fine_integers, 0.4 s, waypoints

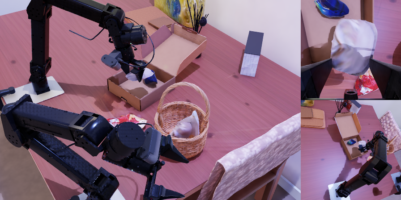R 166 -453 199, 74 -50 -46, 63 75 19, 88. L 304 72 115, 22 -9 -97, 22 -97 14, 68. Camera -141 -849 854, 37 67 -64, 87 -49 0
16558,-45342,19871,8074,18897,-2404,8780,30411,7216,11521,29885,3500,3100,6791

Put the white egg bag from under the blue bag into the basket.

16550,-45332,19889,8068,18894,-2405,8780,29751,2697,13632,25797,8405,2689,6278
